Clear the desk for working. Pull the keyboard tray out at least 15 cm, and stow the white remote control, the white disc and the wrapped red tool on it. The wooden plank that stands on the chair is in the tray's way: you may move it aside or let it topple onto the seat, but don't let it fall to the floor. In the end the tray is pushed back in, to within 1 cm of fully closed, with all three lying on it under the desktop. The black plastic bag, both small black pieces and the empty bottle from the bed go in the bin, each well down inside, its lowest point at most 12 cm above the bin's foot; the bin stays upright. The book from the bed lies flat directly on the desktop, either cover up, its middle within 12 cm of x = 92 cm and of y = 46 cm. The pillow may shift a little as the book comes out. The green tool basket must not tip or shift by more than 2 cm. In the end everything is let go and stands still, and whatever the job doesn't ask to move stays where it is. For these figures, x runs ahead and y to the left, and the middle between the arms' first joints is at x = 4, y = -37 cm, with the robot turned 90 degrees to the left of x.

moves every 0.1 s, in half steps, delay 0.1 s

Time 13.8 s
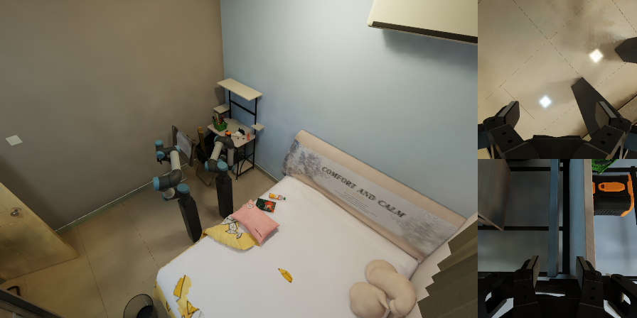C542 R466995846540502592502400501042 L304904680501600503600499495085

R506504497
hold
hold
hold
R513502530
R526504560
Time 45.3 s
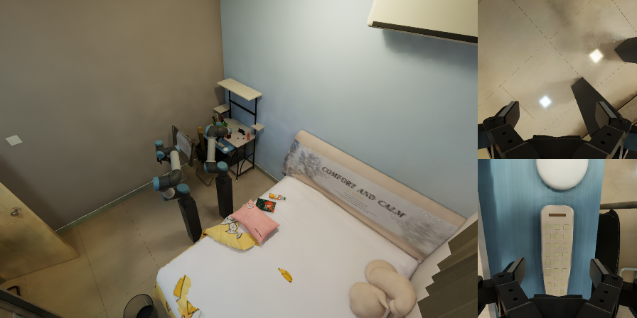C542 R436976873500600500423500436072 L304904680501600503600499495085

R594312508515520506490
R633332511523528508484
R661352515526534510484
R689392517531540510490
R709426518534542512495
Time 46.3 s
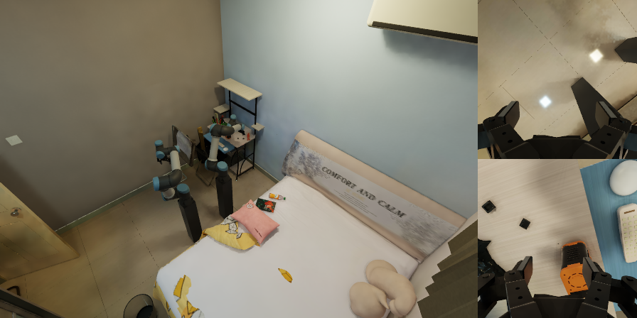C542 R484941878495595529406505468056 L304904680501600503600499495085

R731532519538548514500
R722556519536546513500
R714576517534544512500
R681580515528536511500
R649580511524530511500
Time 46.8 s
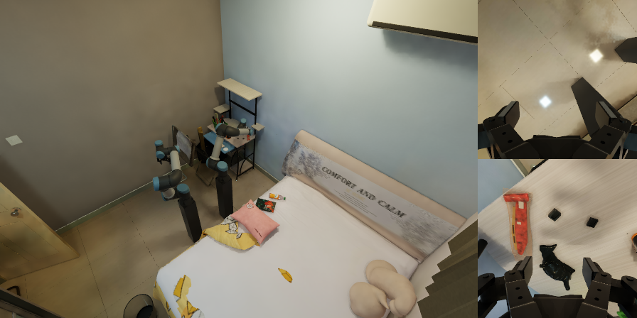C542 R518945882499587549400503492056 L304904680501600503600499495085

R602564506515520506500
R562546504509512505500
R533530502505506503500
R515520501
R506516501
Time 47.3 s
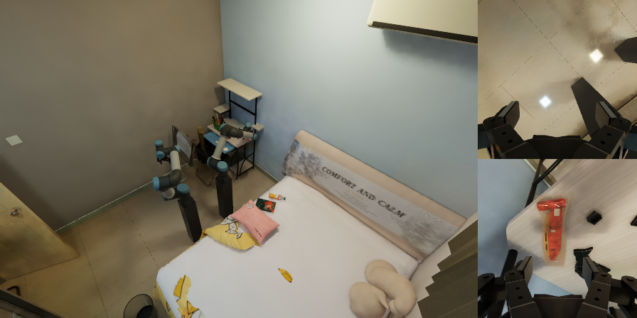C542 R533952883502583556400501503056 L304904680501600503600499495085

R502512501
R500510500
R498508499
R498504499
hold
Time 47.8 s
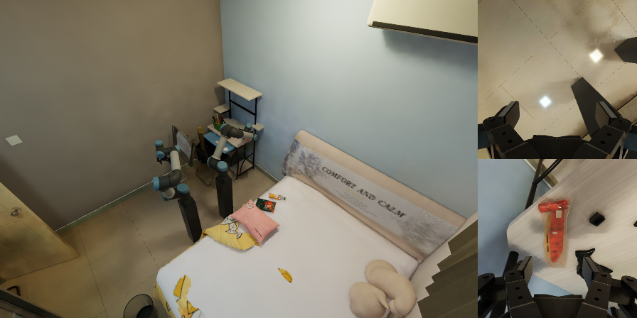C542 R534954883502583556400500503056 L304904680501600503600499495085

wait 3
R500526513
R503552529
R504574543
R503586552
R503586557
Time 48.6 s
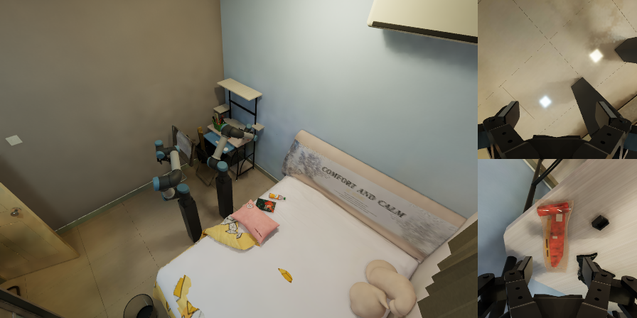C542 R535959885502583556400500503056 L304904680501600503600499495085

R502584556
R501576553
R500572550
R499552538
R498534529
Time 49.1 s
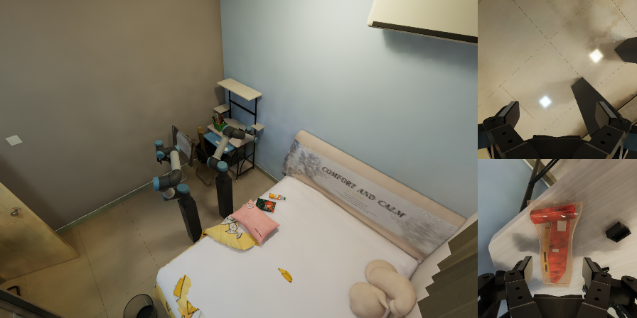C542 R535972893502583556400500503056 L304904680501600503600499495085

R499518518
R498508512
R498502508500500500460
R497500505500500500460
R498498504500500500460
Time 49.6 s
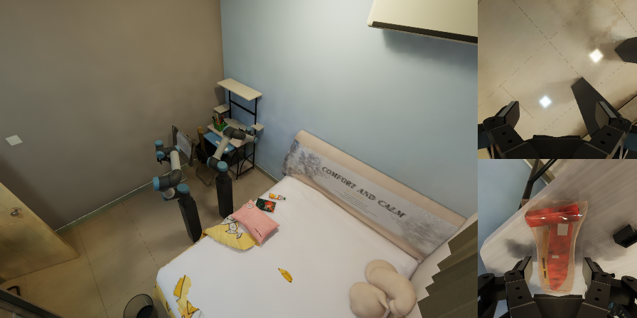C542 R535975895502583556400500503056 L304904680501600503600499495085

hold
R499500502500500500460
R500500500500500500467
R500500500500500500476
R501500498500500500476
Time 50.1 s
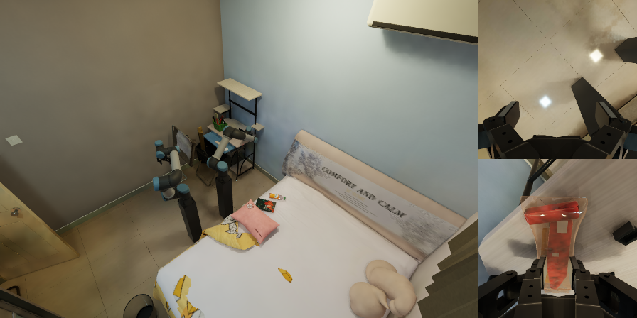C542 R535975896502583556400500503024 L304904680501600503600499495085

R501500498500500500476
R499500497
R501500498
R501500498
R501500498
hold
R498500499
R498500499
R500500500
R496472491
R492444482
R476416448
R462392420
R434372412500496500490
R408360413500492500490
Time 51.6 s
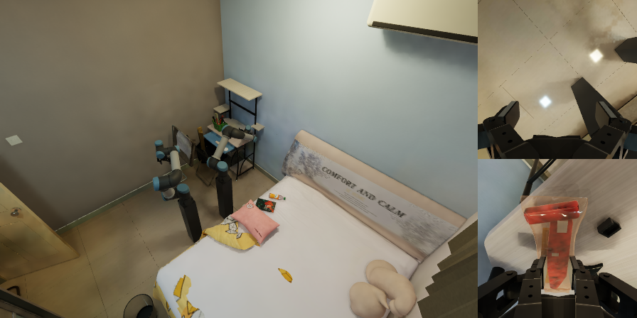C542 R532967891501583556400500503024 L304904680501600503600499495085

R378350447500486500490
R354346479500480500490
R328356511501474498490
R309368532501468498490
R291398545501466498490
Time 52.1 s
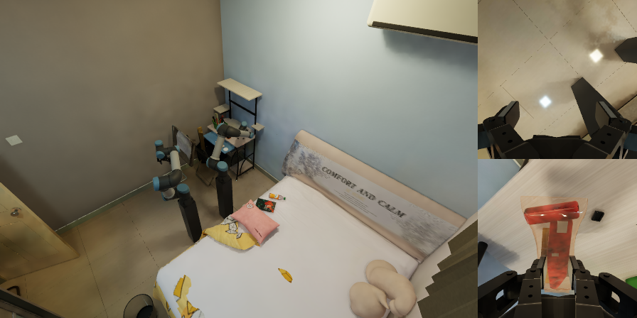C542 R514946884497583555400499496024 L304904680501600503600499495085

R278422552500462500490
R272448555502462501490
R268464558502460501490
R265476558503460499490
R262482559503460499490
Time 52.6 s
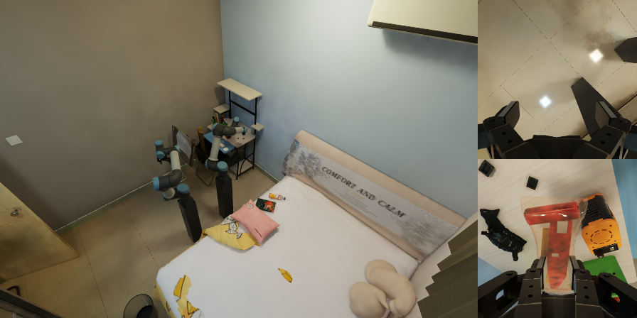C542 R482936891487583554403499477024 L304904680501600503600499495085

R262492559503460499490
R262498559500460500490
R265518558500460500490
R268536558500462500490
R280572555500464500490
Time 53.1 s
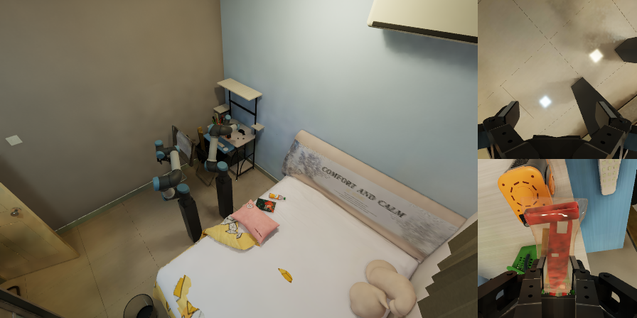C542 R447936900476583550410500457024 L304904680501600503600499495085

R291600552500466500490
R310632547500468500490
R326654544502470501490
R355674537502476501490
R378686531502480501490
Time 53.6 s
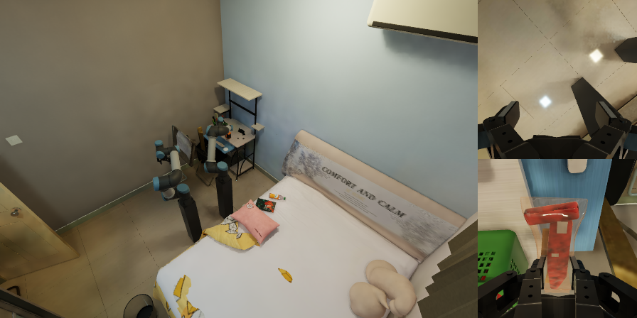C542 R417952907468583545418500442024 L304904680501600503600499495085

R415688522502486501490
R444684515502490501490
R468656508
R482626504
R489598503
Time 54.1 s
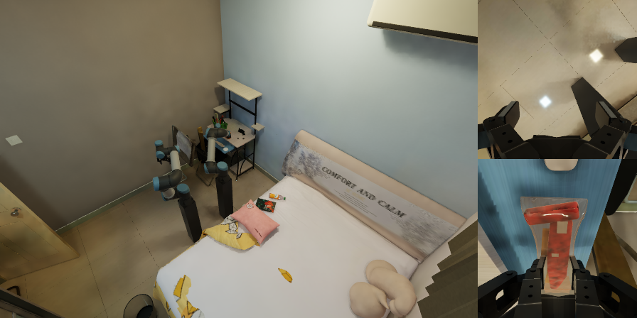C542 R405979910464583543423499437024 L304904680501600503600499495085

R494578503
R495552504
R495532504
R495516504500500500532
R496508503500500500532
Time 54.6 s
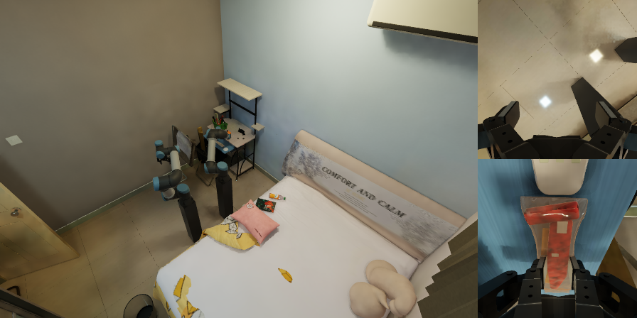C542 R404990910464583543423499436024 L304904680501600503600499495085

R496502503500500500532
R499500502500500500532
R499498502500500500528
R500498500500500500514
hold
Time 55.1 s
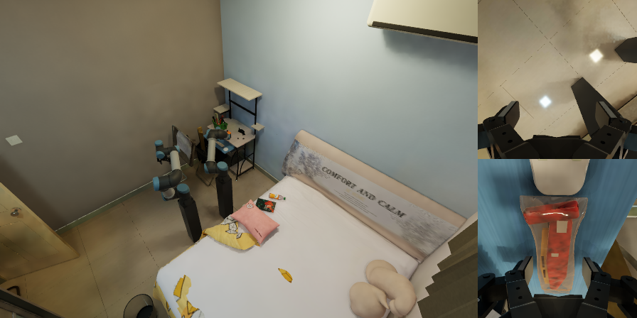C542 R404991911464583543423500436056 L304904680501600503600499495085

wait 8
R502496501
R502496501
hold
hold
hold
hold
hold
R501470498501500498500
R502438496502498496500
R512428461504484477495
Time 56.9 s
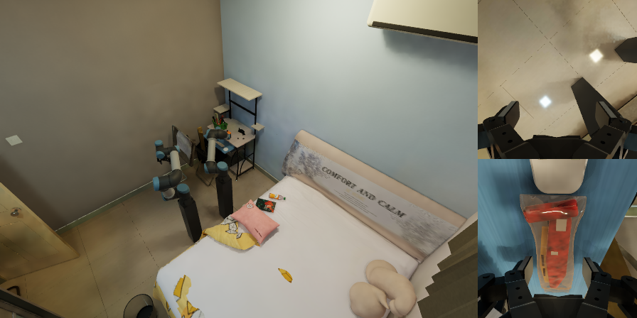C542 R404990910464583543423500436056 L304904680501600503600499495085

R522428426508468456495
R531450389510452435489
R536470363514440421489
R541486347514434412486
R543496339514430407488
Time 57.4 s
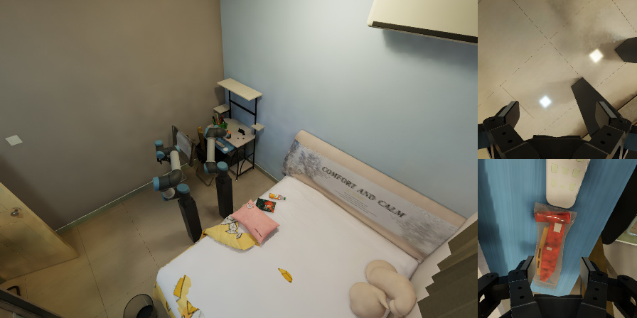C542 R408981899477588541437519425049 L304904680501600503600499495085

R544500337515430406486
R545502335515428406488
R546502336515428406486
R546502336515428406488
R546502336516428404486
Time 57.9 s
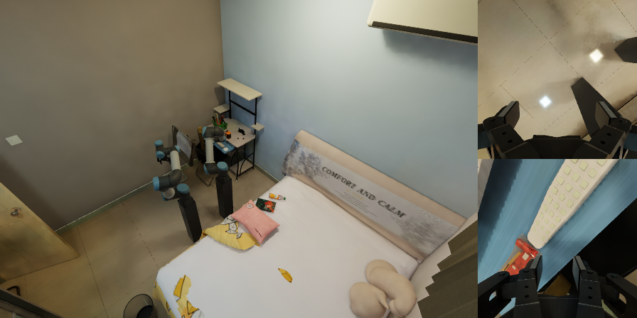C542 R415981875505589545485546412034 L304904680501600503600499495085

R545500335516430404488
R545500335516430404486
R545498335516430404488
R542504343516430404486
R540514351516430404488
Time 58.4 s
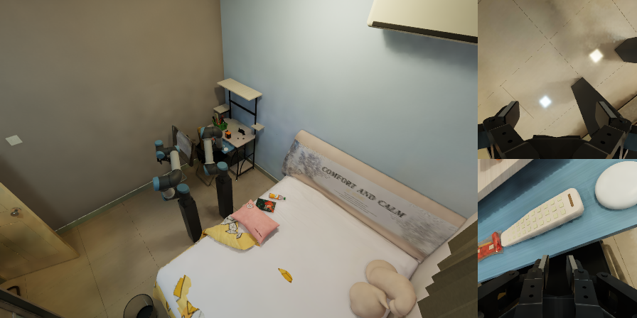C542 R422982851527576559541547422020 L304904680501600503600499495085

R534544388516430404487
R529572422516430404489
R522590455513434409489
R519602478512438415491
R524586497510454435493
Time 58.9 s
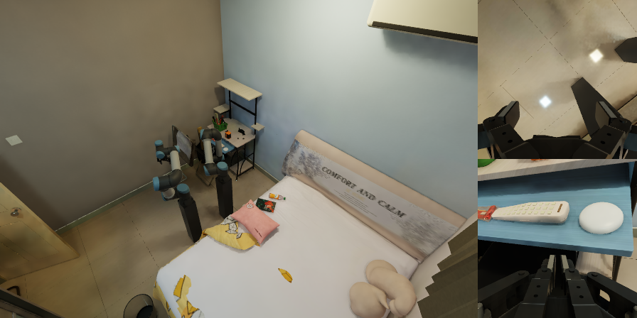C542 R427989836534554577583521448006 L304904680501600503600499495085

R534568514508466452495
R543544526505480471500
R549526536502488483500
R553514540500494491500
R556508544
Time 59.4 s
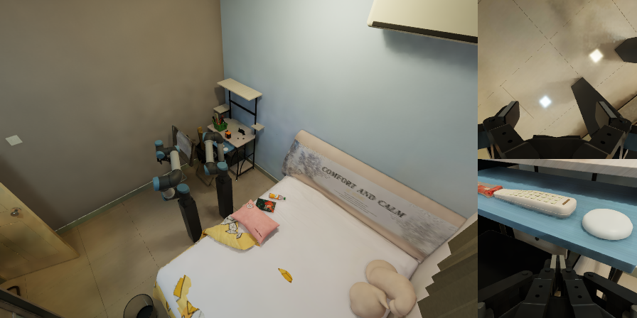C542 R432997838532543585593501464001 L304904680501600503600499495085

R568506555
R583506566
R596506578
R608504586
R614502592
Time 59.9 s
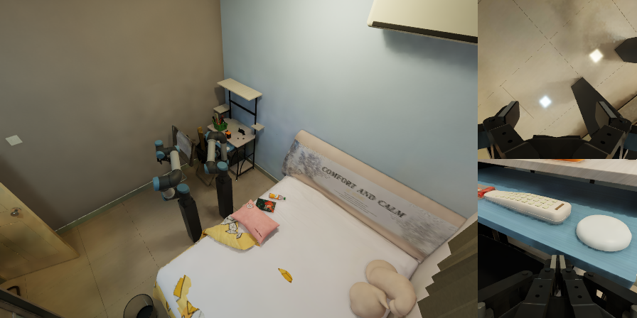C542 R442998847532543585594500465001 L304904680501600503600499495085

R616502596
R618500597
R618500597
R601500582
R585500569
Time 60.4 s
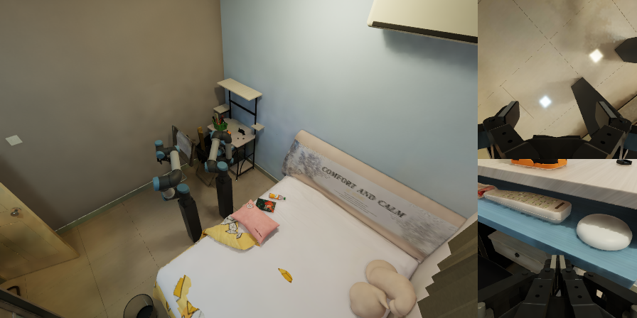C542 R459998861532543585594500465001 L304904680501600503600499495085

R566500554
R552500542
R535500528
R523502517
R513502509
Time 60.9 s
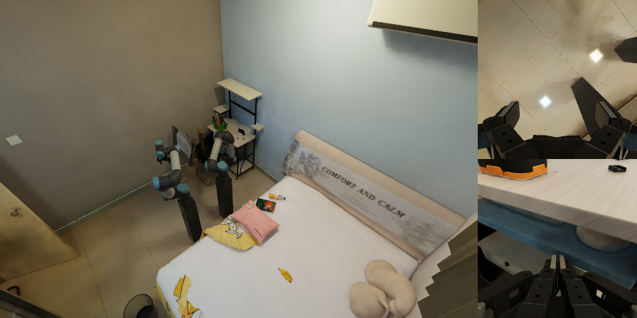C542 R469998869532543585594500465001 L304904680501600503600499495085

R508502507
R505504503
R504504502
R502504501
hold
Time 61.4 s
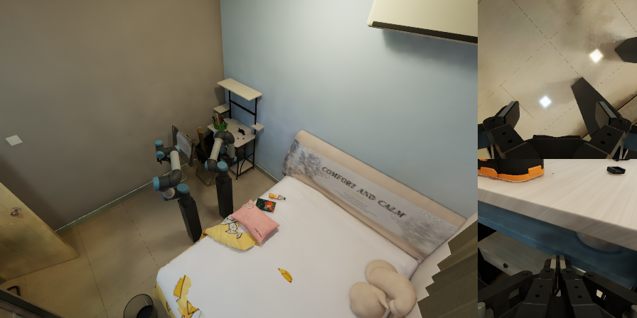C542 R470998870532543585594500465001 L304904680501600503600499495085

hold
hold
hold
hold
hold
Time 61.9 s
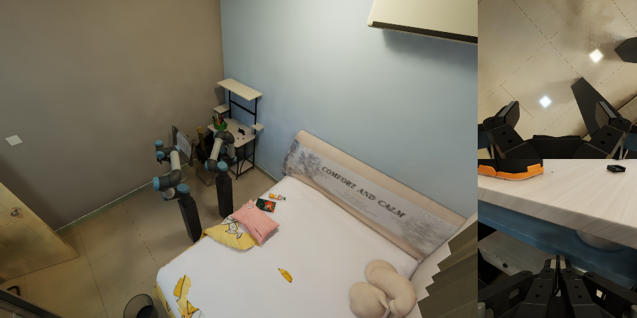C542 R470998870532543585594500465001 L304904680501600503600499495085

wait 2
R489486474
R480474446
R467456411
R454440384
R452414376493496501499
R450394375486490501499
R461356405462478499499
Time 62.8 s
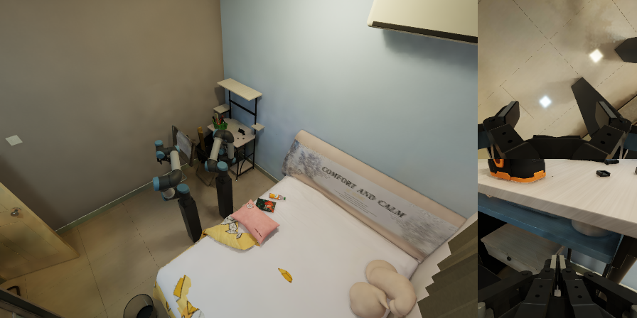C542 R466992857532544584594499465001 L304904680501600503600499495085

R471328436443468501499
R483356461447470501499
R499352490441464500499
R504388497454470500499
R516376516446464498499
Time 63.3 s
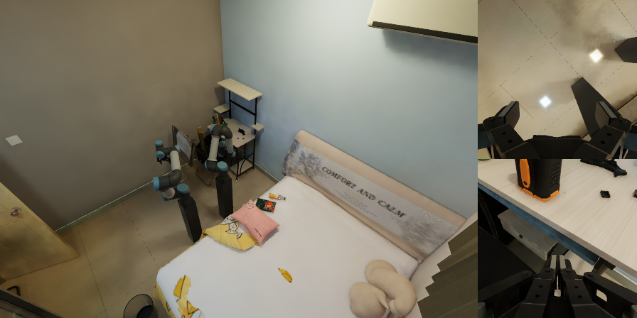C542 R462971848521563575598492479001 L304904680501600503600499495085

R516398516457470499499
R545408554461462497515
R569418590464456494515
R597438626472452494528
R617454653477450492528
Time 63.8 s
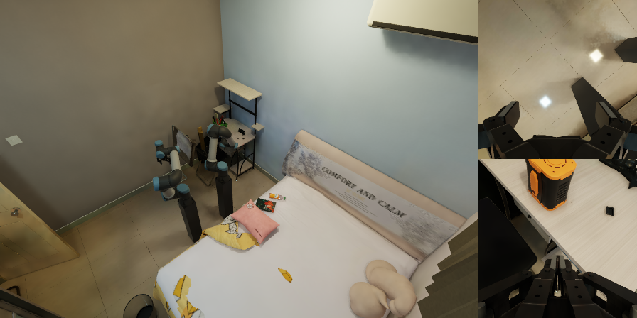C542 R467958854509579561599488500005 L304904680501600503600499495085

R629468669482448490534
R636480677487448491526
R638488681487448491531
R638492681489448492525
R640494681489448492531
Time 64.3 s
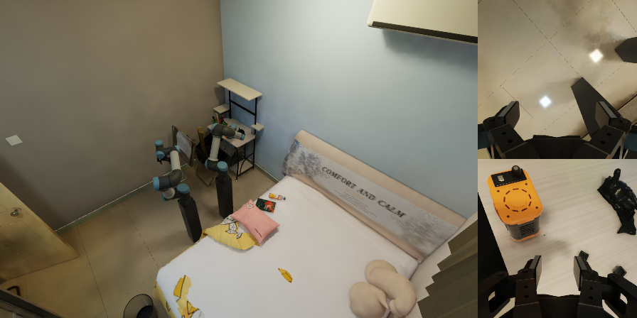C542 R486953880498584553595485528040 L304904680501600503600499495085

R639496679489448492525
R637496675489450492530
R634496671489452492525
R615498647490458492523
R598498624492464493517
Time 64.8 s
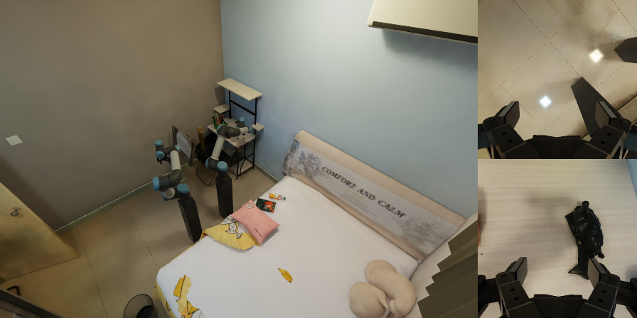C542 R507953907489588546583483553071 L304904680501600503600499495085

R566498584495476497510
R540500552496484498505
R521500528498492499500
R509500512
R504500505
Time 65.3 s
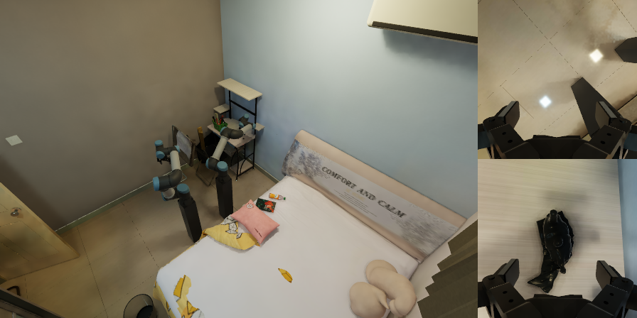C542 R516952920485589542576483563085 L304904680501600503600499495085

hold
hold
hold
hold
R495528513500504500500
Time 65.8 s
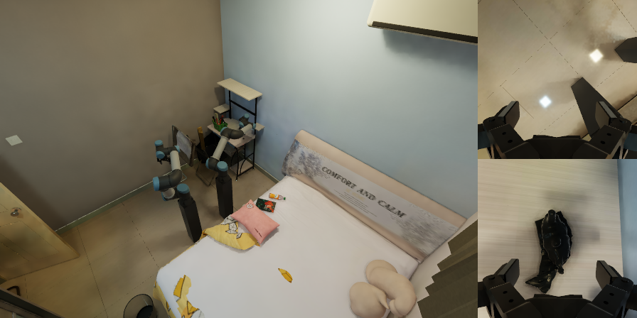C542 R517953920485589542575483563085 L304904680501600503600499495085

R489554528500508500500
R484578541500510500500
R479592550500510500500
R478594549502508501500
R479590548
R480584544
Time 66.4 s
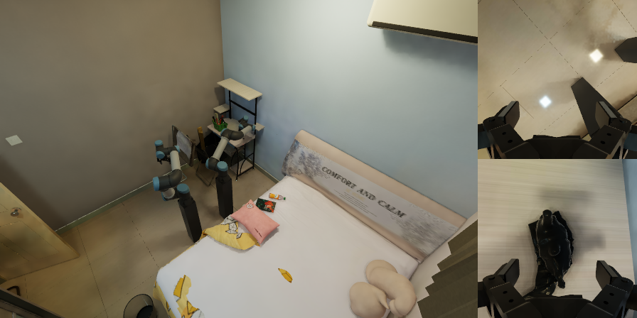C542 R515963925486589543578483560085 L304904680501600503600499495085

R481580542
R485558531
R488538521
R491522513
R493510508
